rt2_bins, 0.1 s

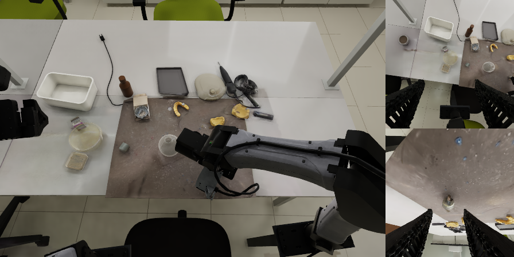R 234 -82 53, 28 -22 -94, 57 82 -2, 59. L 275 356 313, 49 0 -87, 1 -100 1, 94. Camera 9 33 714, 47 -5 -88, -12 -99 0

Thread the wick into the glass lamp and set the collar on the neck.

0 130 128 122 129 126 126 97 128 128 128 128 128 128 0
